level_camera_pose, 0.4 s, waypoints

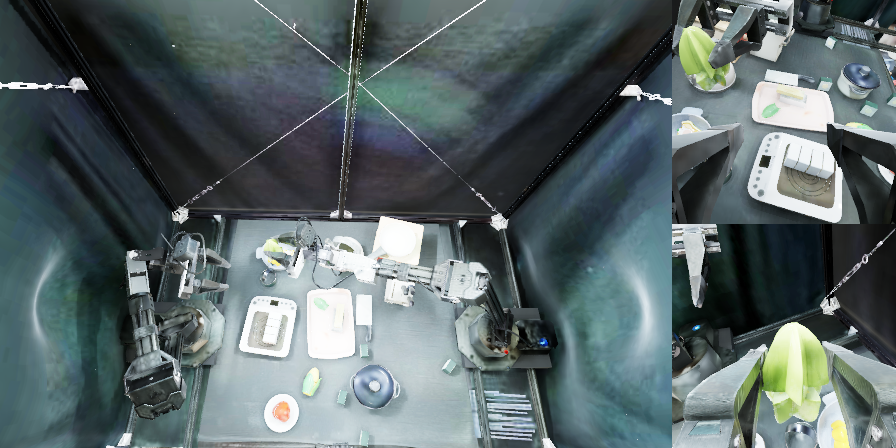R -154 1000 430, -95 13 27, 29 16 94, 39. L -262 969 330, 90 43 -1, 8 -19 -98, 57. Camera 1259, 3 89 45, 100 -3 0
R462750357405513527529516594039 L434742333590543499508481402057

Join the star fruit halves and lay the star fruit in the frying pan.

R488753385426549546557510582028 L434743333590543499508481402057
